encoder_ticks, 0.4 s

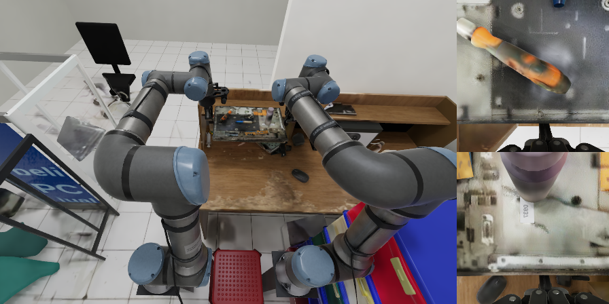R joints -79 -103 -82 -84 95 -80, 598 -270 279, -1 10 -100, 100 1 -1, 0. L joints -91 -105 -80 -85 84 88, 599 99 278, 0 -10 -99, -100 -1 0, 0. Camera -102 27 920, 62 -2 -78, 1 -100 3
1146,878,1111,1091,3132,1133,0,1016,852,1137,1085,3006,3048,0

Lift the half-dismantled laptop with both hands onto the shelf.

1142,820,1173,1088,3137,1126,0,1015,797,1199,1080,3000,3049,0
